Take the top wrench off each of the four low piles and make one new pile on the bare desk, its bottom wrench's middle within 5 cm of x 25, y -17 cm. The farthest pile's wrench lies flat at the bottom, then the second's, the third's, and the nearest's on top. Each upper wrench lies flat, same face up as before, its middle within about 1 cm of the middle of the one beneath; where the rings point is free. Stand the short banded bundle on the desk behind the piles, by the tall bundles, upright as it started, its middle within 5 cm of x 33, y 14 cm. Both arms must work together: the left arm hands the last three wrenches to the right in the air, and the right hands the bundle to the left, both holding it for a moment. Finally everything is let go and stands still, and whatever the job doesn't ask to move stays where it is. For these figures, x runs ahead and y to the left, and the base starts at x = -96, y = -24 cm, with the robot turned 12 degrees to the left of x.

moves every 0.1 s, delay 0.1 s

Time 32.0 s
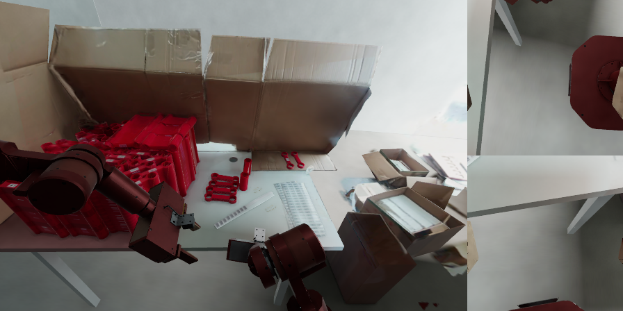C536 R521638330509582557599500484074e555625251 L481611316551586503507500400074e382521293 E500536

B519503499
B519503499
B519504498
B519504498
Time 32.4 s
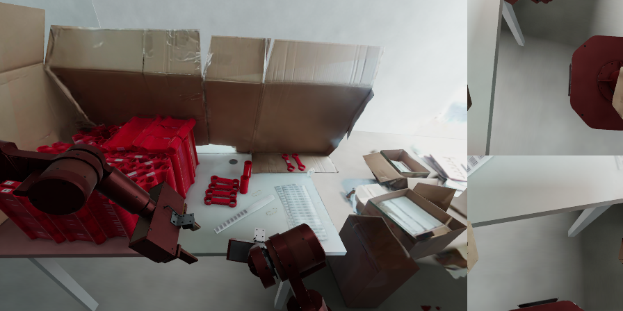C535 R521638331510582557599500483074e554624252 L480611318551586503506500400074e381521295 E500536

B520504498
B520504499
B520504499
B519503498
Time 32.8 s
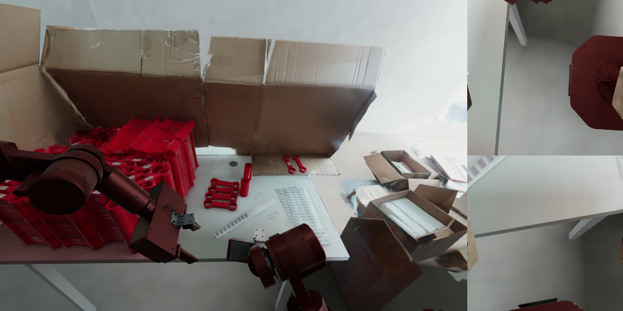C536 R515639329509582557599500484074e549625250 L475612315551586503507500400074e376522291 E500536

B519503498
B519503498
B519504499
B519504498
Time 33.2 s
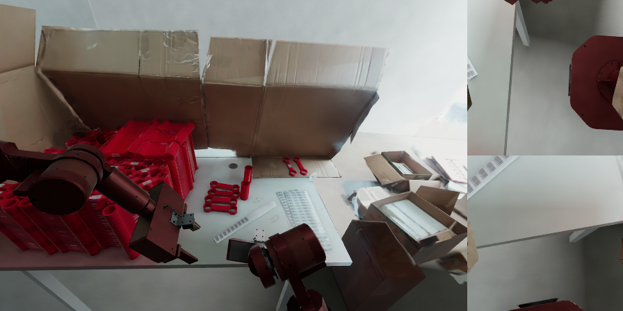C536 R516640329509582557599500484074e549626251 L476613316551586503506500400074e376523293 E500536

B519504498
B519504498
B519503499
B520503499
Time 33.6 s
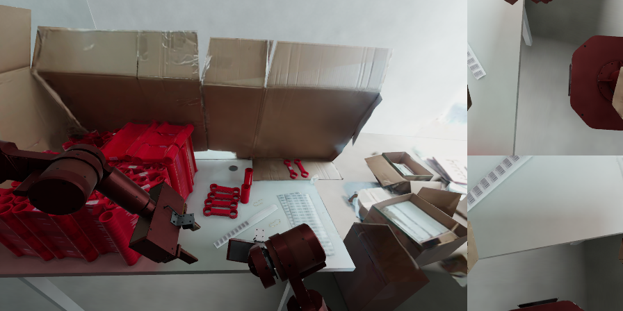C537 R515642331510582557598500483074e547628253 L474614318551586502505500400074e374524297 E500536

B520503499
B520504498
B519504498
B519504498
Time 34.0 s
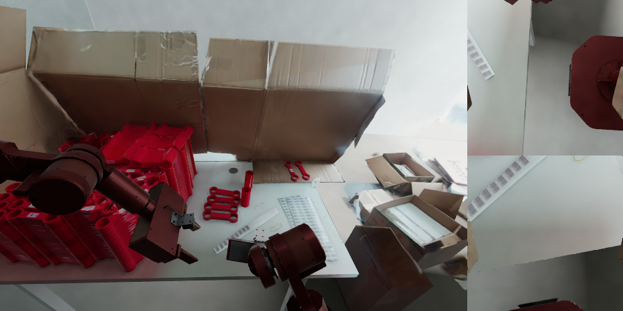C536 R514638329509582557599500484074e548624251 L474611315551586503507500400074e375520292 E500536

B519504498
B519504499
B519504499
B519503498
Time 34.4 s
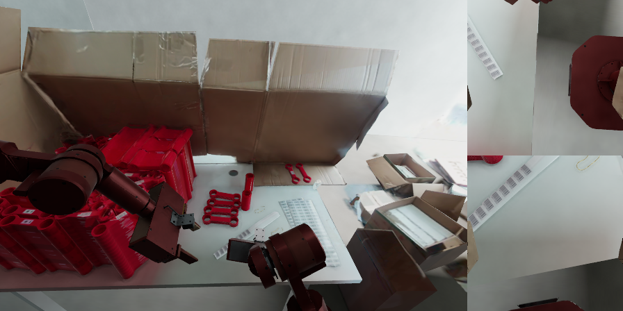C536 R518642332509582557599500485074e553628254 L478615318551586503507500400074e379525294 E500536

B519503498
B520503498
B520504498
B520504499
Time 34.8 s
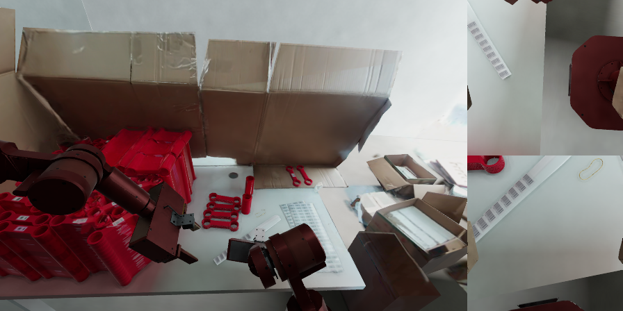C536 R518641330509582557599500485074e552627252 L478614316551586503507500400074e378523292 E500536

B519504499
B519504499
B519503498
B519503498
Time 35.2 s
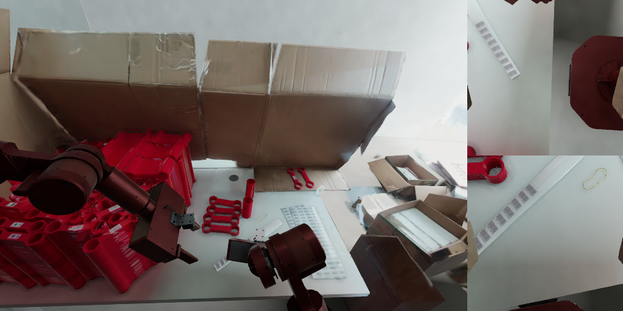C536 R518643330509582557599500485074e552629252 L478615316551586503507500400074e379525292 E500536

B519503498
B519504498
B519504499
B520504499
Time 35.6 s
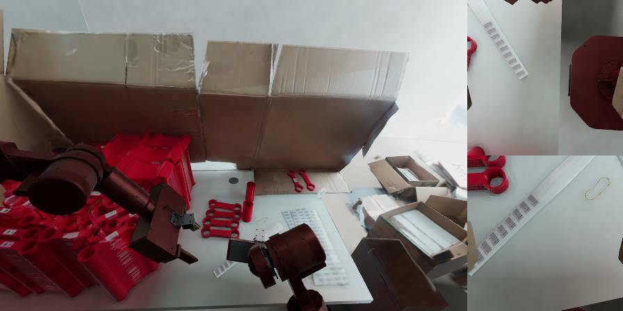C535 R518641335509582557599500484074e552627257 L478613322551586503506500400074e379523299 E500536

B520504498
B520504498
B519504498
B519503499
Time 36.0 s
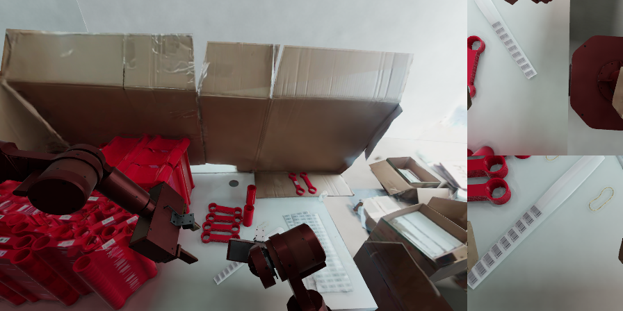C536 R515642332509582557599500483074e548628253 L475614318551586503506500400074e375524296 E500536

B519503499
B519503498
B519504498
B519504498
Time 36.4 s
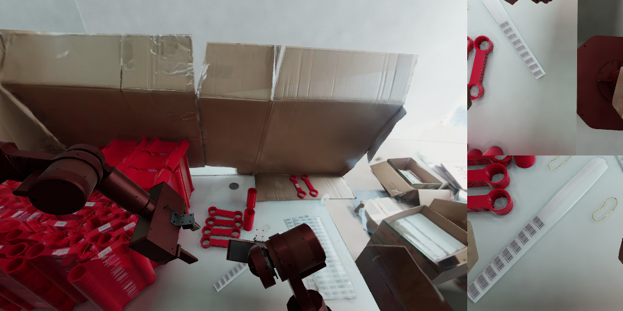C536 R518642332509582557599500484074e552628254 L478615318551586503507500400074e378525295 E500536

B520504499
B520504499
B520504498
B519503498
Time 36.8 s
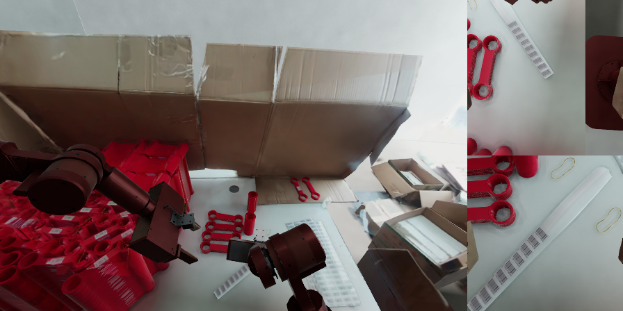C536 R518642330509582557599500483074e551629252 L478615317551586503506500400074e378525295 E500536

B519503498
B519503498
B519504498
B519504499
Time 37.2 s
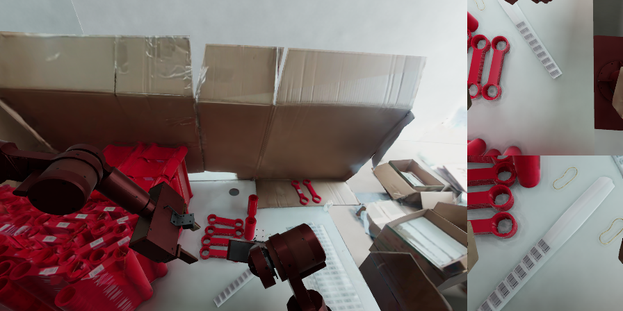C536 R517640331509582557599500484074e551626253 L477612318551586503506500400074e378522295 E500536

B519504499
B519504499
B520504498
B520504498
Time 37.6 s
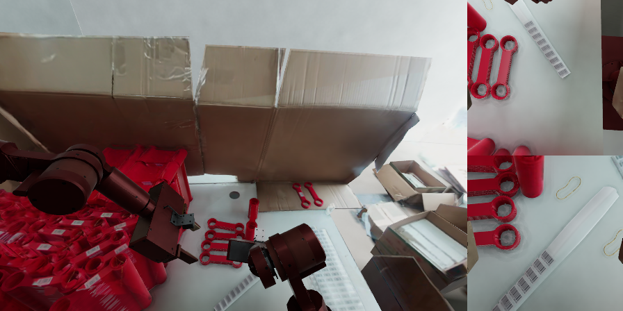C536 R519642331509582557599500484074e553628253 L479614318551586503507500400074e379524294 E500536

B520503498
B519503498
B519503499
B519504499
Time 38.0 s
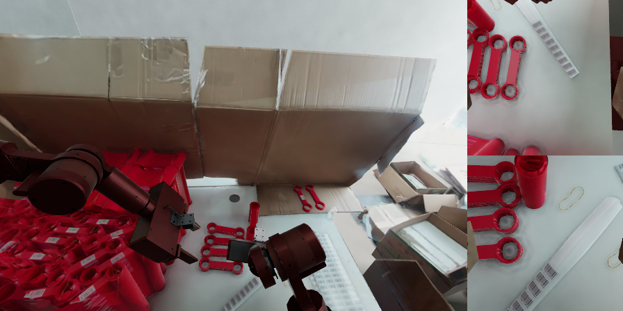C536 R519642331508582557599500485074e553628254 L479615318551586504508500400074e379525293 E500536

B519504499
B519504498
B519504498
B519503498
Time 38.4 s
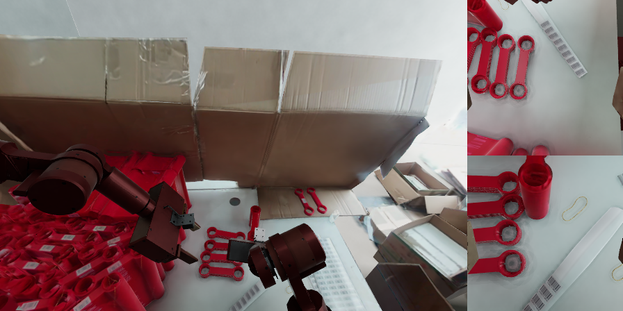C536 R519642330509582557599500484074e553629252 L479615316551586503507500400074e379525293 E500536

B519503498
B520503499
B520504499
B520504499
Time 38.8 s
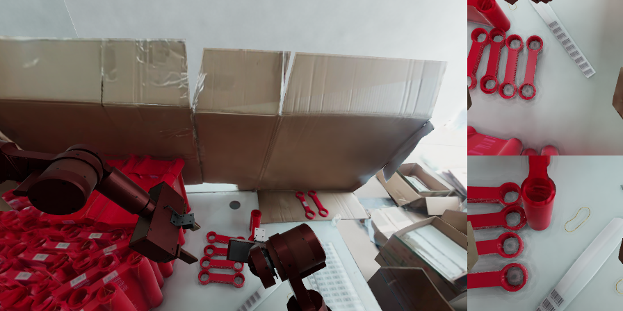C536 R518641330508582557599500485074e552627253 L478613316551586504508500400074e378523292 E500536

B519504498
B519504498
B519504498
B519504498
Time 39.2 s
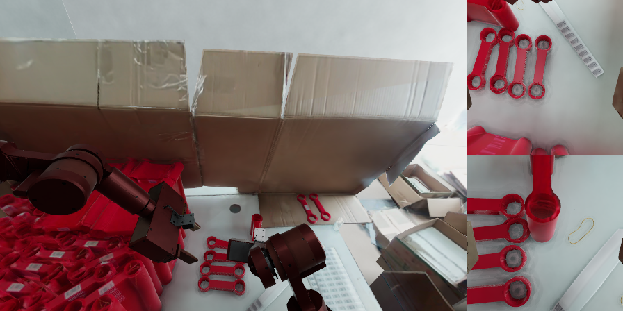C536 R518640331508582557599500485074e552626254 L478613317551586504508500400074e378522293 E500536

B519504499
B519503499
B519503498
B519503498
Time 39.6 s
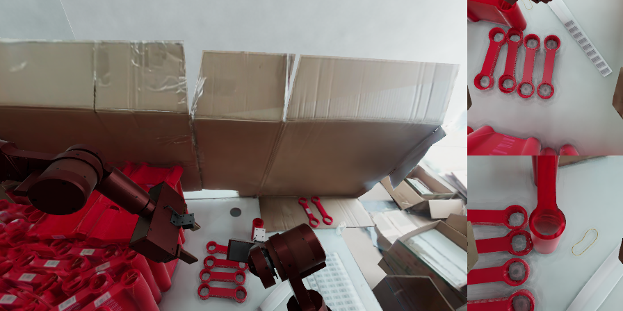C536 R516644331509582557599500483074e549630253 L476616318551586503506500400074e376526296 E500536

B520504498
B520504499
B520504499
B519504498
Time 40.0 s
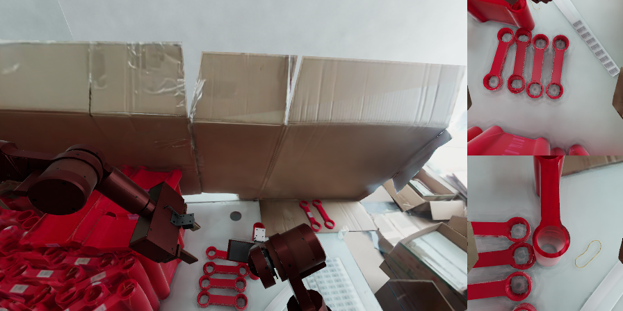C535 R517635333509582557599500485074e552621255 L477607319551586503508500400074e378517295 E500536

B519504498
B519503498
B519503499
B519503499
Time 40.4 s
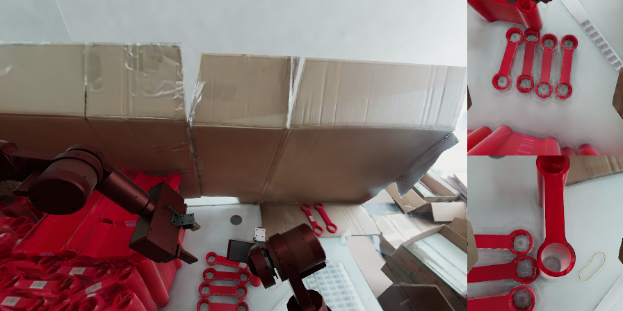C536 R516640331509582557599500484074e550626253 L476613317551586503507500400074e376522294 E500536

B519504498
B519504498
B520504498
B520504499
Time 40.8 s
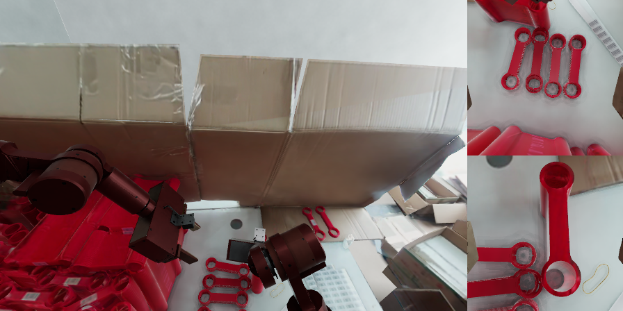C536 R518640330509582557599500485074e552627252 L478613316551586503507500400074e378523292 E500536

B520504499
B519504498
B514503499
B509502499
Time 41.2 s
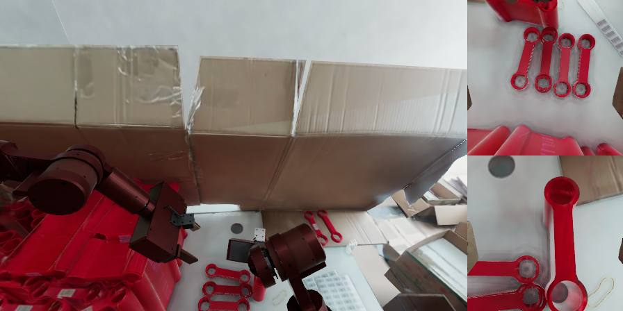C536 R519642331509582557599500485074e554628253 L479614317551586503507500400074e380524292 E500536

hold
hold
hold
E500630
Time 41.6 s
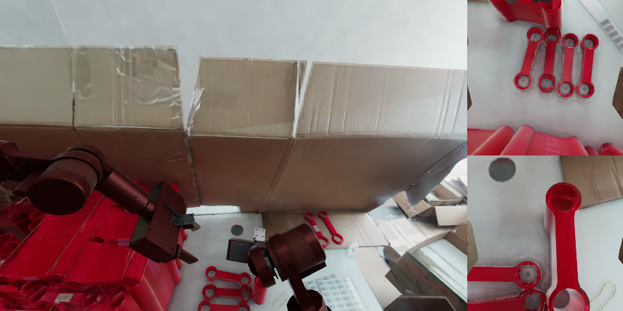C536 R518638327509582557599500484074e551624249 L478611313551586503507500400074e378520290 E500542

E500630
E500585
E500523
hold
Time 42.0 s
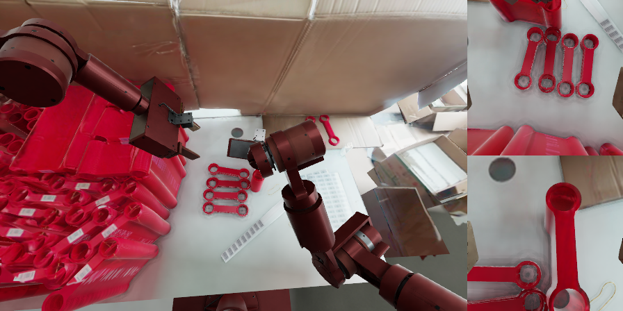C562 R517631328509582557599500485074e552617250 L477603314551586503507500400074e378513290 E500562

hold
R502506499500500500472
R504513497500500500472
R508526494499499500491e525515500
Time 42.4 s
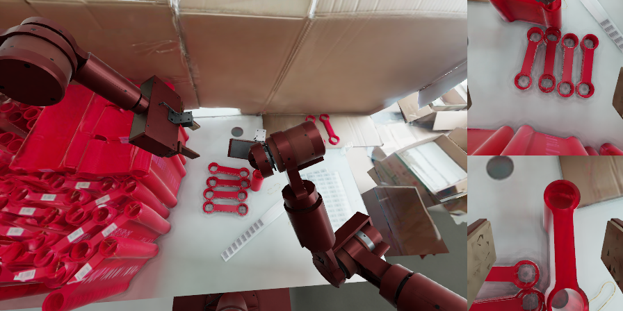C562 R519635327509582556599500485048e556620249 L477603314551586503507500400074e378513290 E500562

R511537493e534519498
R512530495
R508519496500499500500
R503510498
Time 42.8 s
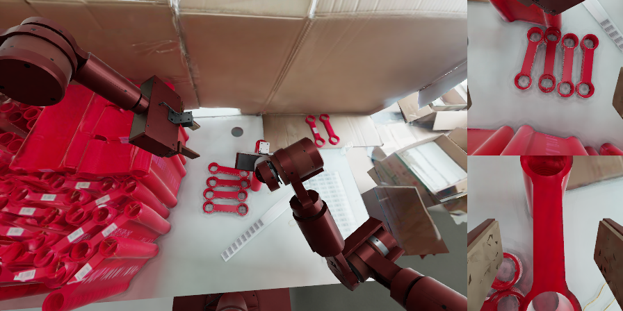C562 R522645325508582556599500486047e563624248 L477603314551586503507500400074e378513290 E500562

R501503499e507501505
Re505500506
hold
hold
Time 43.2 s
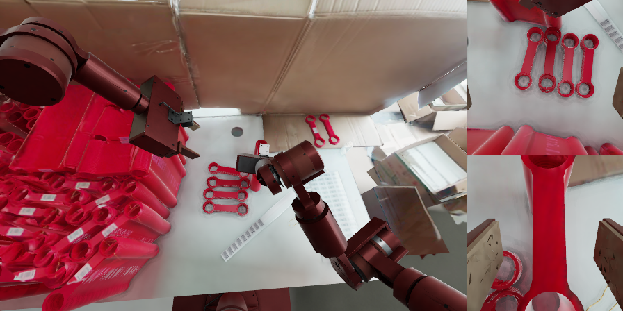C562 R522646325507582556599500486047e565625248 L477603314551586503507500400074e378513290 E500562

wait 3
R500506501
R500512501
R501515500
R501517500e513504504
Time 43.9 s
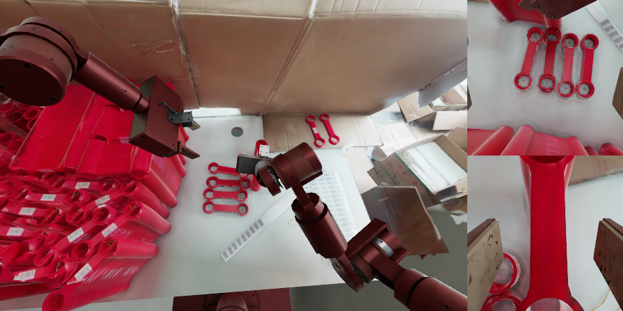C562 R522651325507582556599501486047e567626248 L477603314551586503507500400074e378513290 E500562

R500514500e513502507
R500509500
R500504500500500499460
R500500500500500499460
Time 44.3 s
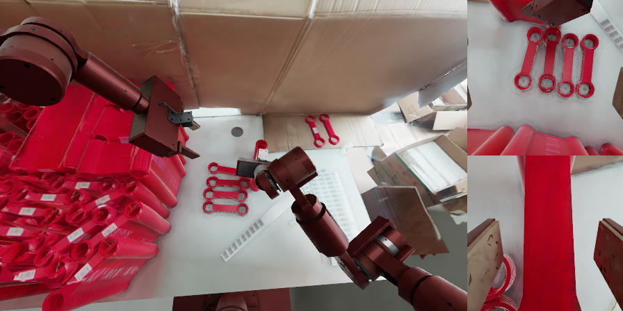C562 R522654325508582556599500486021e569626248 L477603314551586503507500400074e378513290 E500562

R500500500500500500479
R500500500500500500484
R500500500500500500483
R500500500500500500483
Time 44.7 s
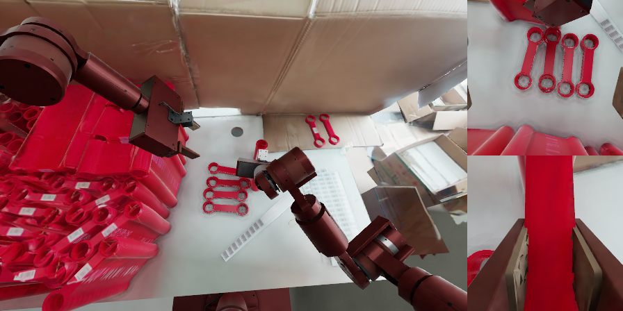C562 R522654325508582556599500486017e569626249 L477603314551586503507500400074e378513290 E500562

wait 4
R500494500
R500488500
R500478500500498500490
R501470500500497500490e503494518
R505480498500490501490e518499515
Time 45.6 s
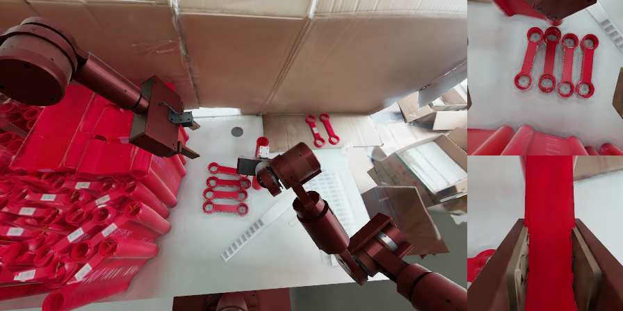C562 R523646324507583556599499489017e571626251 L477603314551586503507500400074e378513290 E500562

R508491496501482500490
R513498494500475500490
R515500493499469500490
R515501492500468500490 L507503500500500500471
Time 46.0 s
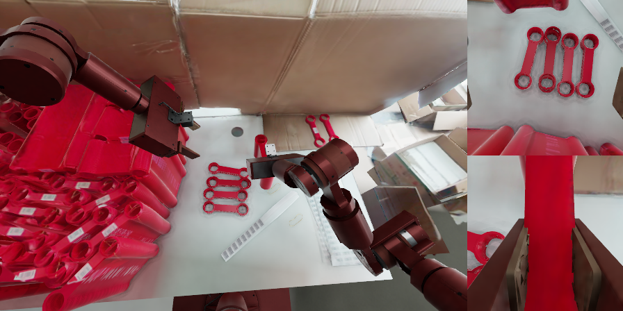C562 R527643322485583554596499527017e585627254 L477603314551586503507500400074e380513291 E500562

R516501492500468500490 L512507500500500500471
R516500491499467500490 L526516498500501500492
R515500491500467500490 L539523496
R513500490500467500490 L548529494500502501500
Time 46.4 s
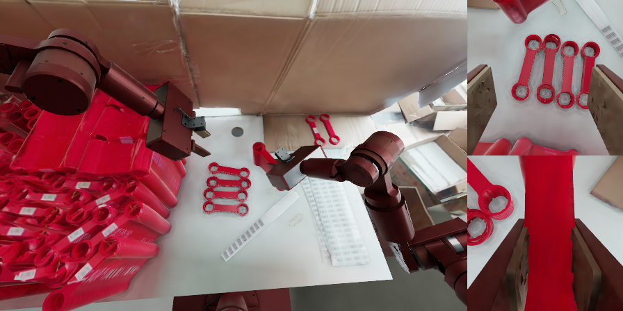C562 R533643318460582540570499572017e606626256 L488609313551586503507499400046e391515294 E500562

R510500489499467501490 L554533493
R509499490499467501490 L556534492500502501500
R510499490499467500490 L556534493
R509499491500471500490 L550531494500502501500
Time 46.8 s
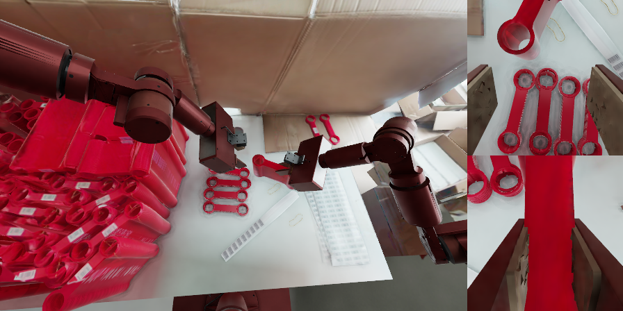C562 R537643313445582514524499597017e618622260 L512623312550586503505500400046e414522297 E500562

R507499493500476500490e500493512 L545527494e541533500
R504500495499484500490e495497508 L530518496
R502499497499491500490 L518511496
R501499499500495500490 L508505498
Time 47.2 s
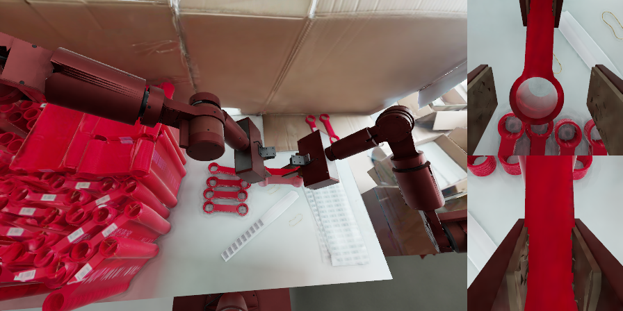C562 R539643311443582499498500600017e619619264 L525631311550587502504500400046e428532297 E500562

L502502498
hold
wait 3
L503505501
L505510501
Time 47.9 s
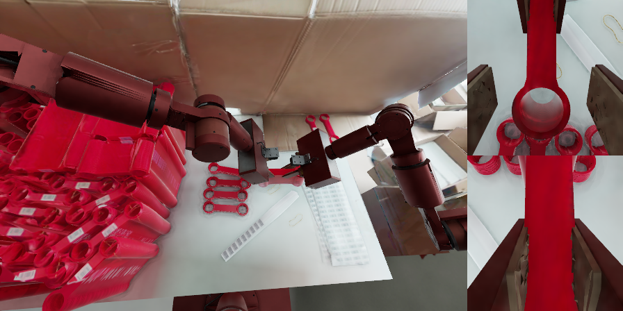C562 R539643311443582498496500600017e619619265 L527632310550587502504500400046e430534297 E500562

L510517500
L515524500
L512520499
L508514499e504521500
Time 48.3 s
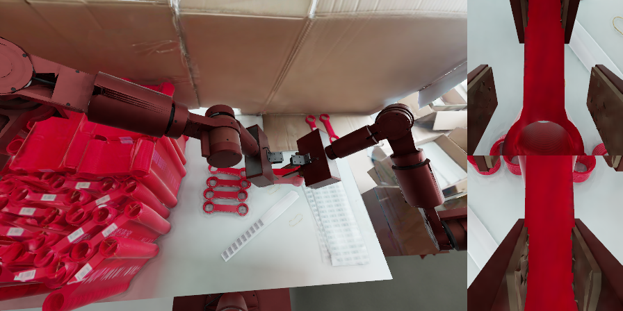C562 R539643311443582498496500600017e619619265 L532641311550587502504500400046e434541297 E500562

L504507499500501501460e500515501
L501502498500501501460
L500500499500500500480
L500500500500500499483
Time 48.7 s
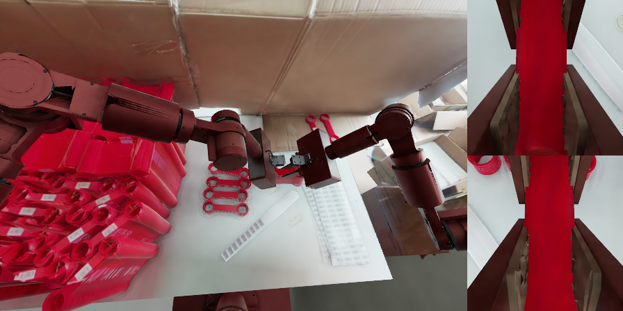C562 R539643311443582498496500600017e619619265 L532642311549587501504500400017e435545297 E500562

L500500500500500500483
L500500500500500500483
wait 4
R500500500500500500524
R500500500500500500524
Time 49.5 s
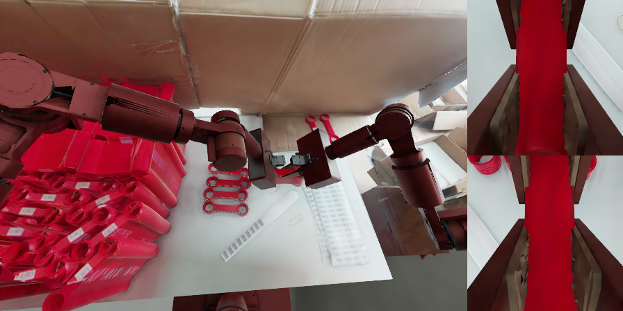C562 R539643311443582498496500600035e619619265 L532642311549587502503500400017e435545297 E500562

R500500500500500500511
hold
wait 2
R505494500
R509487500
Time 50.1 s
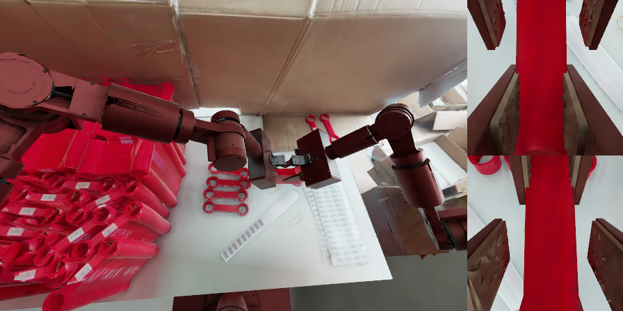C562 R540641311443582498496500600040e621617266 L532642311549587502504500400017e435545297 E500562

R517476501
R523467501
R519473501e501495506 L499500506500498500490
R513482501e495499503 L499500511500495500490e496508502
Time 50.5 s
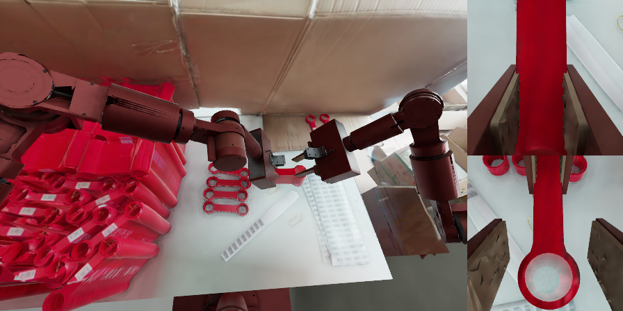C562 R548630312443582498497500600040e622615268 L532642311549587502504500400017e435545297 E500562

R505492500 L498500523500490500490e497507501
L496501533500486500490
L494500540500481500490
L492500545500477501490
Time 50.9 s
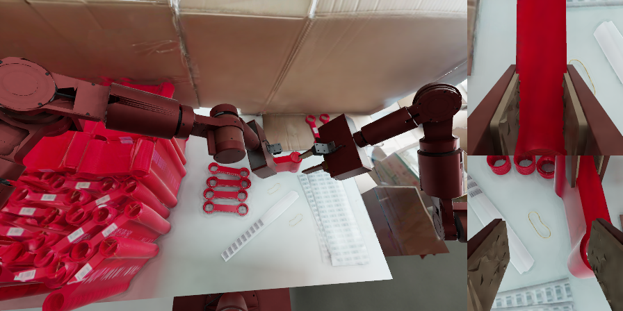C562 R549628312443582498496500600040e621615269 L530643327547587515531499405017e436545296 E500562

Re492504498 L487499539501474501490
Re491505498 L484500531501471500490e512483494
L480500522501470500490e515480491
L478499514501469501490
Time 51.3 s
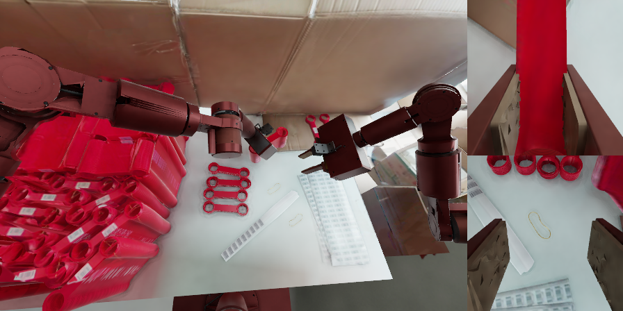C562 R549628311443582498496500600040e620615269 L522643339535587534572499430017e442539293 E500562

L476499509501469501490
L475498507501468501490
Re491504498 L471499508501470501490e496506503
Re490504498 L466501508501471501490e495507504
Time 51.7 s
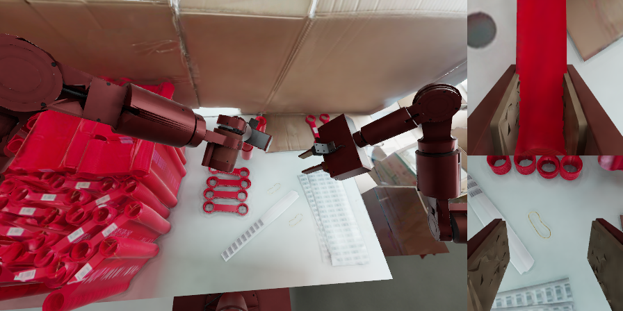C562 R549628311443582498496500600040e619616268 L512642342517587547594500466016e446534290 E500562

L460501510500475500490
L454502512500479500490
L449501514500483501490
L447501514500487500490e463503518
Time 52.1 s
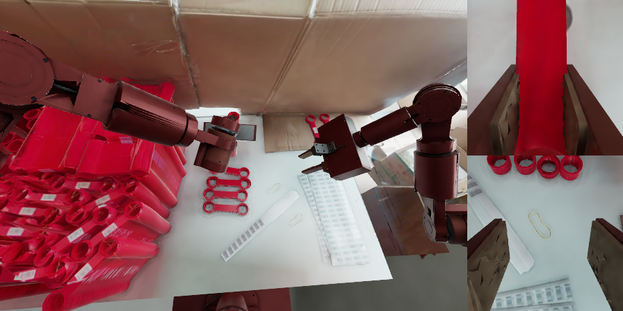C562 R549628311443582498496500600040e617616268 L493643347500587549600500499017e440535293 E500562

L459507512500490500490e464512517
Re492503498 L472513509500493500490
Re491504498 L486518503500497500490
L496521501
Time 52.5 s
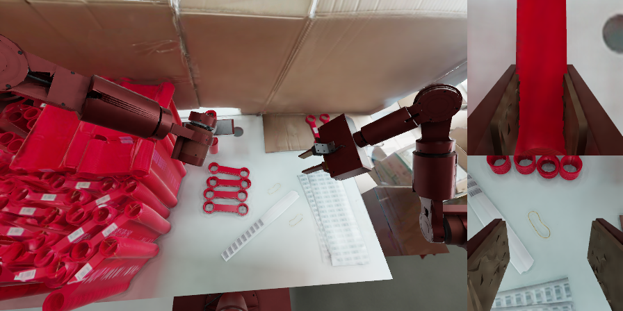C562 R549628311443582498496500600040e616617268 L479648351495587550599500510017e431539298 E500562

L499518499e495522504
L500513499e492521504
L500507500
hold
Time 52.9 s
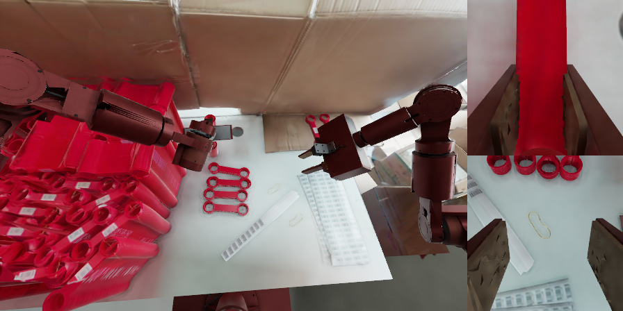C562 R549628311443582498496500600040e615617268 L480654350495587549600500510017e430545299 E500562

hold
hold
hold
L500499500500500500521
L500499500500500500521
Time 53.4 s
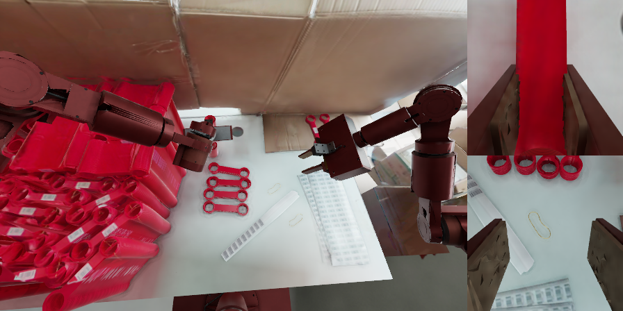C562 R549628311443582498496500600040e615617268 L480654351495587549600500510028e430546299 E500562

L500500500500500500509
hold
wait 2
L500494497
L500489494
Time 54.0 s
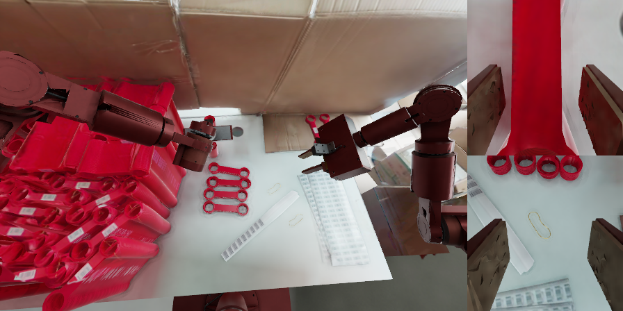C562 R549628311443582498496500600040e615617268 L480653350495587549600500510037e429544299 E500562

L501479487500501500500
L502471481500502501500
L503479478498509503495e486488502
L504490475496516504495e483496504
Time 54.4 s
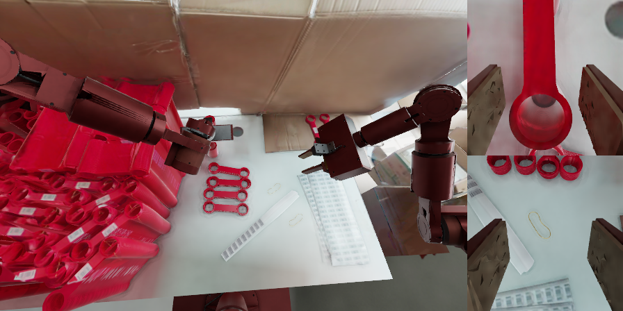C562 R549628311443582498496500600040e615617268 L481643343496587549600502503034e427537299 E500562

Re493503498 L505497470494521505500
Re493503498 L506499467493526506500
L506500467493527506500
L505500467493528507500
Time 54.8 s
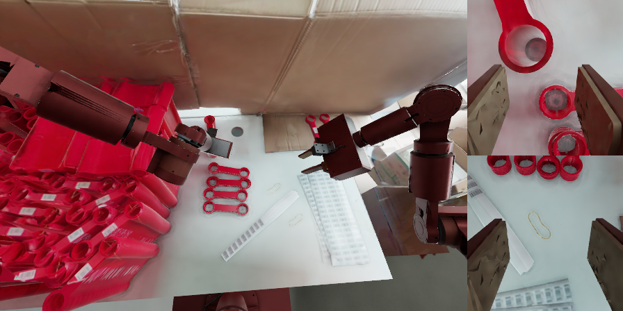C562 R549628311443582498496500600040e613618268 L483643329505592539593510465033e422534299 E500562

R494502502500501499493 L505499467493528507500
R488505503500502499493 L505500467492529507500e494498501
R475511506500503497500 L505500466492529507500e496502501
R463516509500504495500 L506500465492528506500
